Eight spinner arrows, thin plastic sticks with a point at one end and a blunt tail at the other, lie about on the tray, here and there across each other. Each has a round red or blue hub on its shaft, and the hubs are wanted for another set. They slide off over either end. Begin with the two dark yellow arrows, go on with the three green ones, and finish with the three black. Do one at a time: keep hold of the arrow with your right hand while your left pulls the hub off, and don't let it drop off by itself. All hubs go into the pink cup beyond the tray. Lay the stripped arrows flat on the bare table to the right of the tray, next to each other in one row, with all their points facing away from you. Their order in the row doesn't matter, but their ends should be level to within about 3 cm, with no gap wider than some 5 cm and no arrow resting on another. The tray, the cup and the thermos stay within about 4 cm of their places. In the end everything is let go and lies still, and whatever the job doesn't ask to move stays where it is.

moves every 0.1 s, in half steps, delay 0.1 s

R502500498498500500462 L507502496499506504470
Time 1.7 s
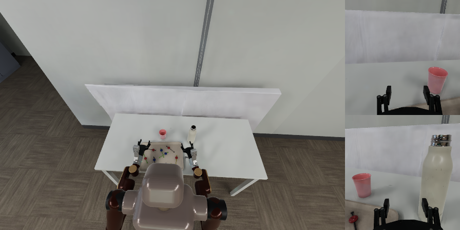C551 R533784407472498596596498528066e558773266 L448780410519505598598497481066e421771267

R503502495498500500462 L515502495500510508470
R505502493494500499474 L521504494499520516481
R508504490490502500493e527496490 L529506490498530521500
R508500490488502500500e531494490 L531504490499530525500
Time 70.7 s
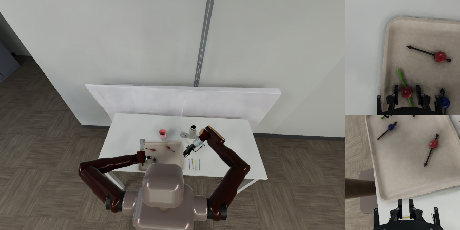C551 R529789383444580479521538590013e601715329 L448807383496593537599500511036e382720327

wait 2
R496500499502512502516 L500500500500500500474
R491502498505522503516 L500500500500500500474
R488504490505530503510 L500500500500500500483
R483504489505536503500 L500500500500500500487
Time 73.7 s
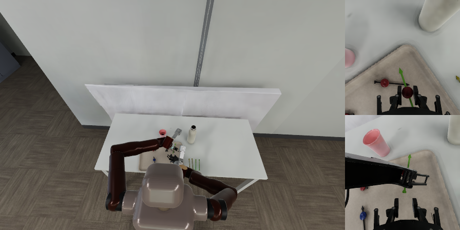C551 R506792383482563576593536492028e591757304 L510792399521593531584500445023e421718354

R497508513500522502500e451534488
R499508515498508502500
R508502519500504500500
R504500511
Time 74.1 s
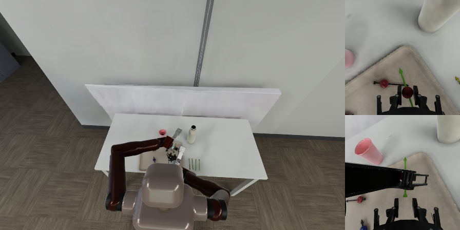C551 R506794386492562578590537480028e583763302 L510792399521593531584500445023e421719354

R502500510e490510490
R502500512e489510488 Le497512496
R504504511 Le497514496
R505502513
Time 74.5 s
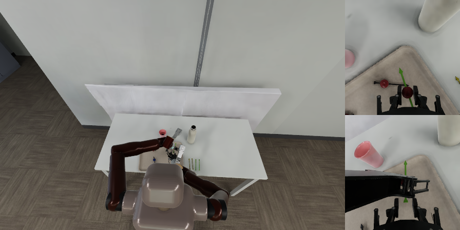C551 R506793388492562578590538480028e581764302 L510792399521593531584500445023e421719354

R504502507
R503500504
hold
hold
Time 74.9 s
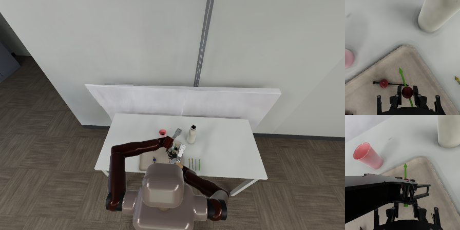C551 R506793389492562578590538480028e581763302 L510792399521593531584500446023e421720354

hold
hold
hold
R502500500500500500472
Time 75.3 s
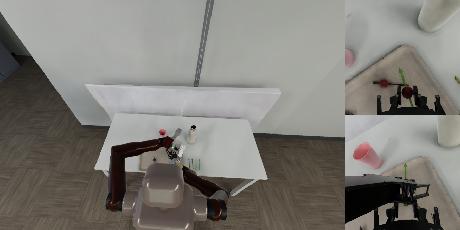C551 R507793389492562578590538479028e581763302 L510792399521593531584500445023e421720354

R504500499500500500472
R502500500500500500484
hold
hold
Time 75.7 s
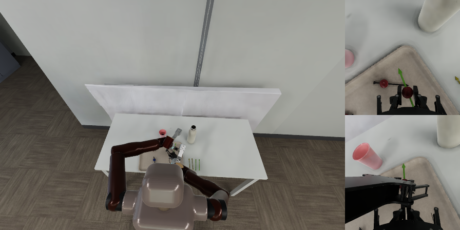C551 R507794389492562578590538479003e582763302 L510792399521593531584500445023e422720354

hold
L504500522
L508500541
Re491510486 L512498557
Re489512484 L513496563
L511496565
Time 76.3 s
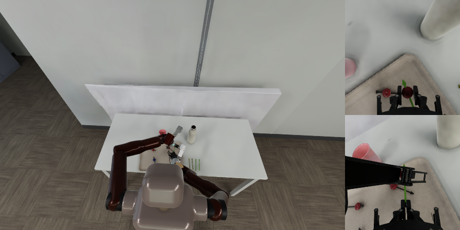C551 R507794389492562578590537479003e581764301 L512793407521593530583499445023e426720355

L513496563e542500506
R518500490 L501494557502500500490e527498505
R539502482 L492492549502502498490
R558506472498498498498e544494448 L475488540502506498490
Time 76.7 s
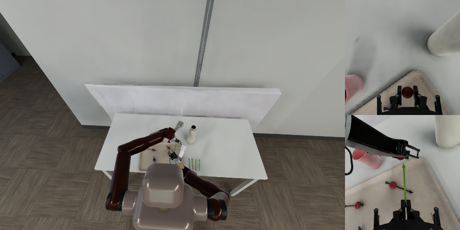C551 R510794387492562578590538480003e584763297 L513792420522593531583499444023e432719356

R565504468e551488441 L468484531502510500490
R563506469498498498498 L463486528502508500490
R561506469497496496498 L464486524504510497490
R565504468495494497498 L462486522504514497490e469466500
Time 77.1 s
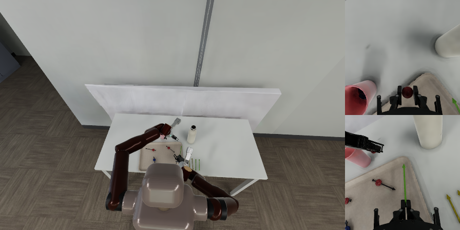C551 R521794382491563577591537481003e594760289 L508789425525592531579499439023e429716356

R565504468495494497498 L461484520504514497490e472460502
R567502470497496495498e553456448 L460482525506514499490
R567504466497494495498e551448449 L460484523504514499490
R565506466495494497498 L462484522504514497490
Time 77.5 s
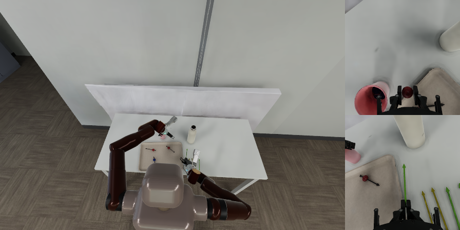C551 R535795375488566574593534484003e607748280 L499786429531591529570499429023e422710356

R569506468495496497498 L462486524504514497490
R569502468497494495498 L462490522504514497490
R567504466497494495498 L466490521504514497490
R565506466497494495498 L467494519504514497490
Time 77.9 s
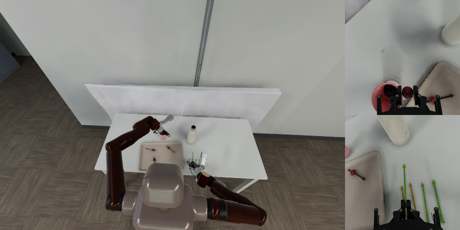C551 R547796369487568572594532487003e616735274 L493784432536589527563498422023e419706355

R567510466495494495498 L469496519505514497490
R561510469495494495498 L471500516504514497490
R552512473497494495498 L475504515504512499490
R542516477497494495498 L478508515504510499490
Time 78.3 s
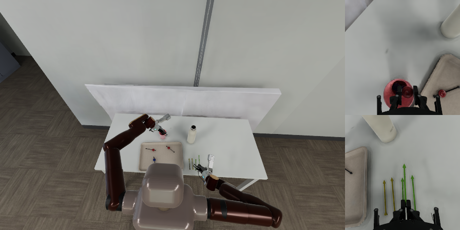C551 R559797363486570570595530489003e623716272 L488784435541588525554499416023e417704355

R539518480495494497498 L486508509502508498490
R522514487 L489504506
R516516491 L495510503500502500490
R509520492 L498512500502504500490
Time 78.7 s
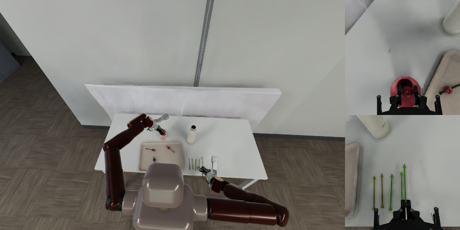C551 R565799360485571569595529491003e624707272 L485785437543587525550500414023e417704355

R513522491499498496498 L498514500
R509518492 L498510500500504500490
R503516495 L498512500
R500518498 L500514502
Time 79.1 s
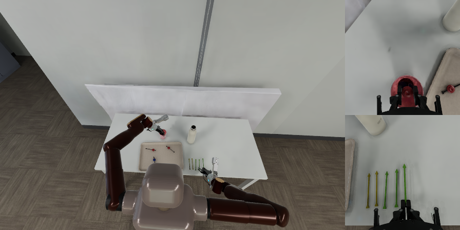C551 R568802359486571569596528491003e624707272 L484787437544587524548500413023e417705355

R498518498 L502516500
R497518496 L502514500
R498512498 L502510500
R500506498 L502504500
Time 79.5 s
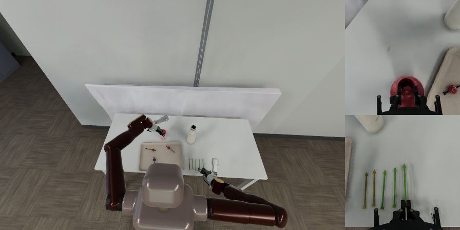C551 R568805359486571569596528491003e624710272 L484790437544587524548500412023e418707355

hold
hold
hold
hold
hold
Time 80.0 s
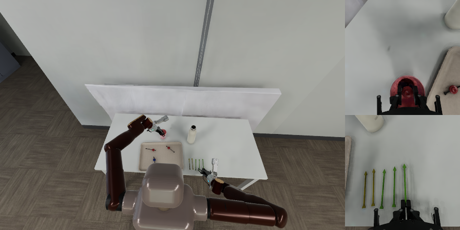C551 R568805359485571569596528492003e624710272 L484790437543587524548500412023e418707355

hold
hold
hold
R498500500498500500514 L500500500500500500514
R498500500498500500510 L500500500500500500506
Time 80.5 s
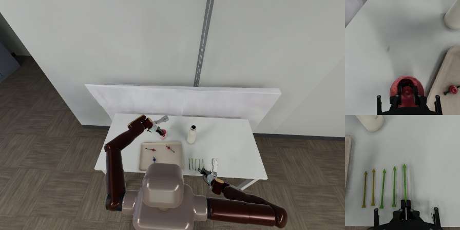C551 R567806359485572568596528492005e624710271 L484790437544587524548500412025e418707355

R500498502500500500507
hold
hold
hold
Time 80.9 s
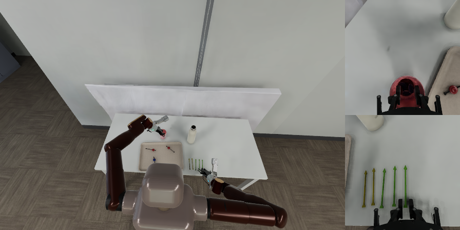C551 R567806359485572568596528492013e624709272 L484790437543587524548500412029e418706355

hold
R500480498 L500474500
R498458498500498500500 L500450498
R478454515496484501500 L483452477500506502500
R460464525492472502500 L470468451499516506500
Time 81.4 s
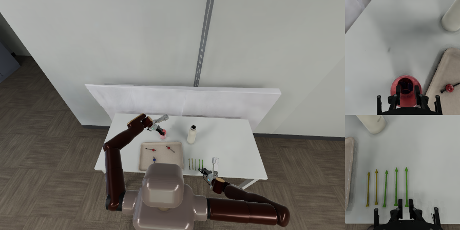C551 R567801359483573566596528494013e624706272 L484785436543587524547501412029e416704355

R475474526498482502500 L476486462499512506500
R473482528498482502500 L477498460500516508500
R457488527490472502500 L466510444498526513500
R466482532496480503500 L471506457500520510500
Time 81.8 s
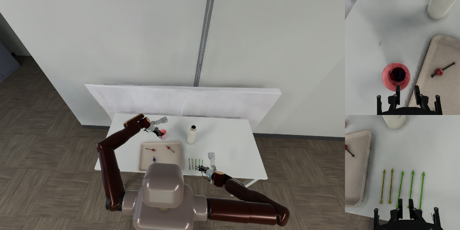C551 R559797362471576558595529509013e624708273 L479783427541589518536502407029e409699352

R466480535499480504500 L475512458500522510500
R455486532493470504500 L469520447498530513500e477498488
R466484534496480503500 L473518459498520511500e480502490
R464482536496480503500 L480520461500520508500
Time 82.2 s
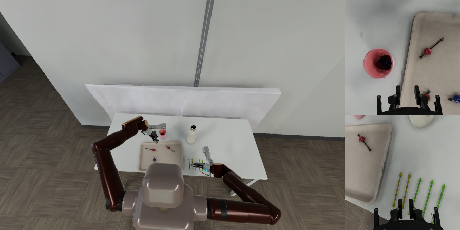C551 R551795367460578547592532525013e622720276 L472786417536593511518505402029e405696350

R454486534490470502500 L473530450498530513500
R466486534496478503500 L476524462498520509500
R464484536496478503500 L479524470498522511500
R451488530490468502500 L477530466499532515500
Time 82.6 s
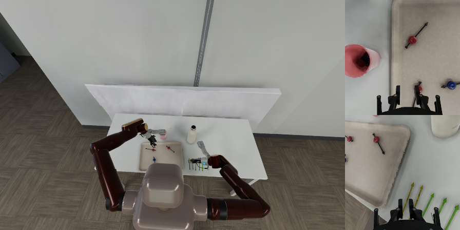C551 R544793372451580535585535539013e618731285 L468791409531595504501504400029e403696349

R445480540491464504500 L481534465499536516500
R455482538491466504500e475492599 L484530473499534516500
R477490525495480503500e492472563 L491516486500520510500
R486494521494480499500 L493514493500518508500
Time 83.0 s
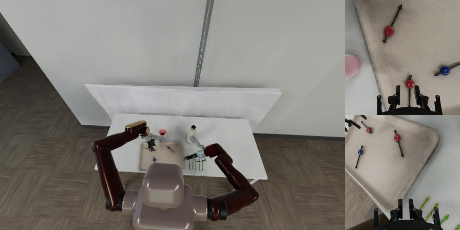C551 R534790378443580517573541555013e612735301 L465797403521598498477503403029e406695350

R479496517490470500500 L493518493498526513500e518512511
R481492518494480501500 L497516495500518508500e512514508
R487494517494480501500e487454556 L504514497500508502500
R486498509492474502500e482446563 L498516500500506502500
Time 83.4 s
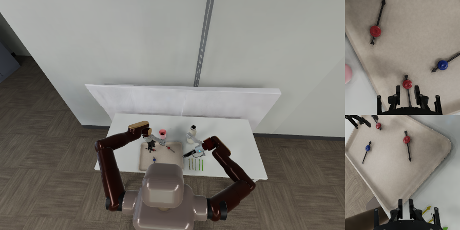C551 R530789380440580502562545564013e609730312 L464800402514599496464501407029e409696351

R493498514495478497500 L498516500
R493498514496480499500 L498508498
R490498510492476502500
R492498510492476500500
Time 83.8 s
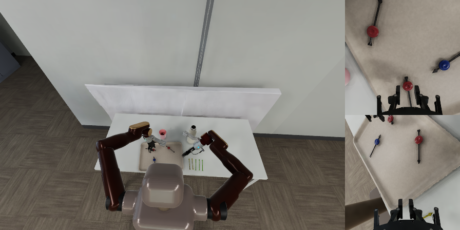C551 R527788382439578485547550572013e603721324 L464802402514599495462501407029e410697352

R494498511494480499500
R492498512496480499500e460462545
R496502509498488498500e474466532
R501502506
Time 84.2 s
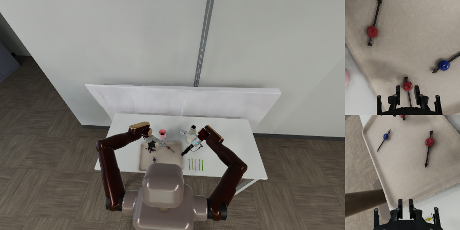C551 R525787383441577475538553576013e598716331 L464802402513599495462501407029e410697352

R504502501
hold
hold
L498506500500500500507
L496512501500500500507
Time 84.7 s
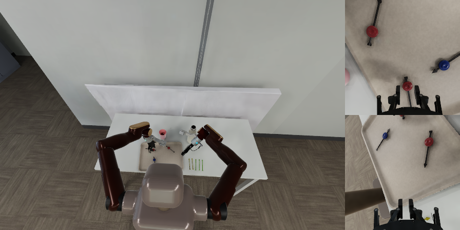C551 R525788383442578475538553576013e596714333 L464802402513599495462501407031e410697352

L498512500498500500505
L498512500
L498512498
L498510498
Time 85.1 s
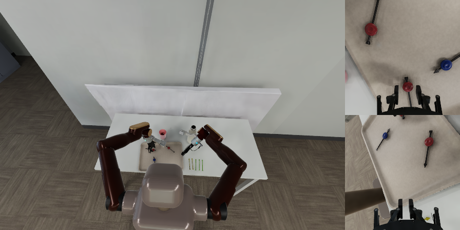C551 R525788383442578475538553576013e596714333 L463804402513599495463500407035e410698352

L500512498
L500514500e496516499
L500510498e496516499
L502506500
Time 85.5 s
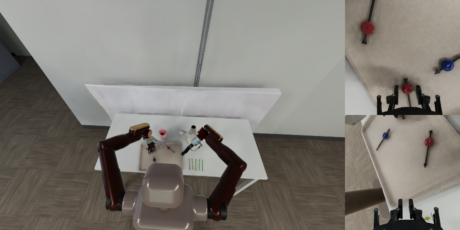C551 R525788383442578475538553576013e596714333 L463806402513599495462500408035e410700352

L502504502
L502504500
L504504499
L504504499
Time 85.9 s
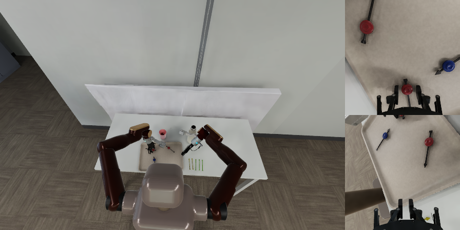C551 R525788383442578475538553576013e596715333 L463807402513599495463500407035e410701352

L500500500
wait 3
R494500499500500500516 L504500499500500500474
R490500500500500500516 L506500499500500500474
R483500497500500500510 L506500499500500500484
R481502496 L504500497500500500490
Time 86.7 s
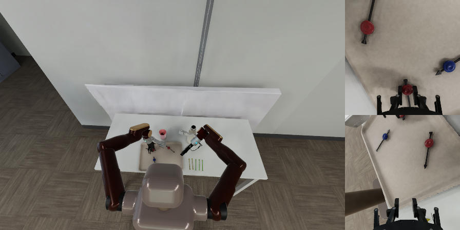C551 R524788384442578475538552576027e596714333 L463807402513599495463500407021e410701352

R474502493e490490510 L504488497500500500490
R472502492e488488511 L504476499500500500490
R474502495 L519466494
R470502494 L538462484500504498490
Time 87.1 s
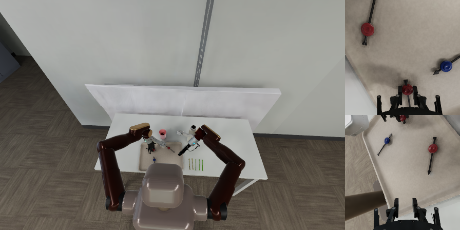C551 R519788383442578475538552576028e594714335 L464804401512599495463500407021e410699352

R472502493 L556468474500510498490
R476502493 L565476470502510500490
R483504495 L560484473500508500490
R480504494e489492508 L560484473500512498490
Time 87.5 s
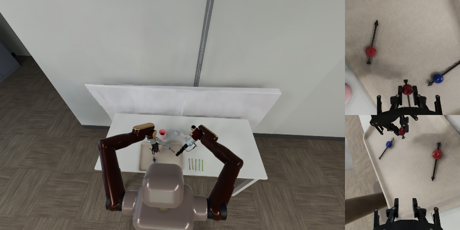C551 R514788383442578475538552576028e592714336 L475799396512599494457500410021e413697353

R480504494e489492508 L563484471500514500490
R489502498 L554486475500512500490
R487502497 L545488481500510498490
R487504498 L540488484500508500490
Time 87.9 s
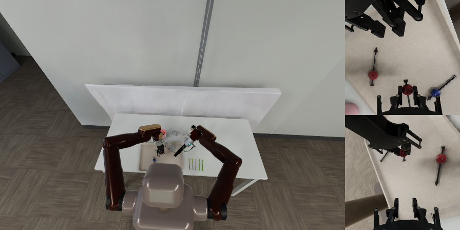C551 R511789383442578475538552576028e591713337 L484797391512599493450500413021e418696355

R487502497 L538488484500506500490
R485506497 L530488488
R483506497 L525490491
R483506497e487494509 L523490491
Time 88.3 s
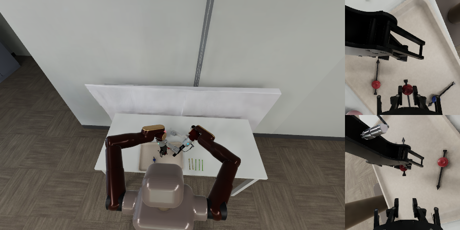C551 R509789383442578475538552576028e589714338 L490795389512599492448500415021e422695356

R487506498e489492508 L519492494
R492508500 L518492496
R490508500 L518492496
R487508498 L516490499
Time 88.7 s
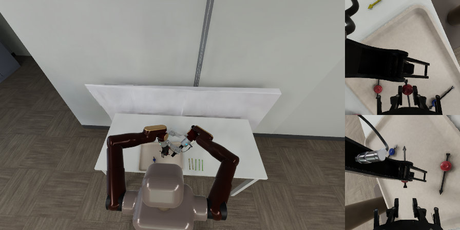C551 R506790383443578475538552576028e587714339 L494794387512599492447500415021e424695356

R485508499 L514490499
R492506500 L510492500
R498502498 L506496501
L502498502
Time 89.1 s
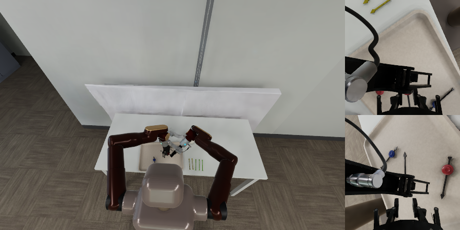C551 R504791383443578475538552576028e586714340 L496793387512599492447500415021e425694356

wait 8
R494504501
R490508502
R488508502
R489508504
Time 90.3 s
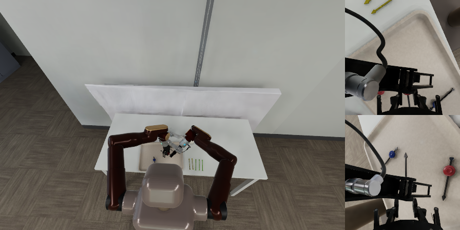C551 R503792382442578474538553576028e585715340 L496793387512599492448500415021e425694356

R487508505
R491506504
R496502503
Re495490505
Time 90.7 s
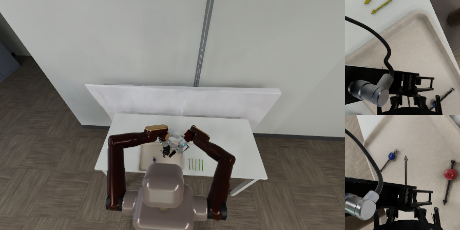C551 R501793383443578474538553576028e583716341 L496793387512599492448500415021e425694356

Re497490505
R503500504
R499500504
hold
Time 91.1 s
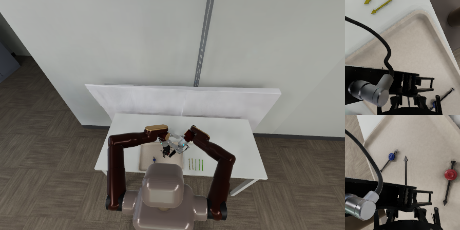C551 R501793383442578475538553576028e583715341 L496793387512599492448500415021e425694356

hold
hold
hold
hold
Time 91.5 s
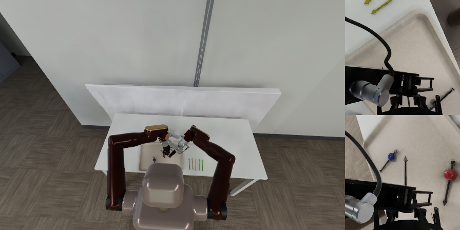C551 R501794383442578475538553576028e583715341 L496793387512599492448500415021e425694356

R500498500500500500473
R500498500500500500473
R500500500500500500484
hold
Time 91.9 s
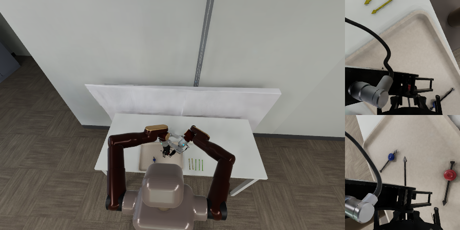C551 R501793383442578475538553576003e583715341 L496793387512599492448500415021e425694356

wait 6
L481502508
L462504516
L446506523
L444506524
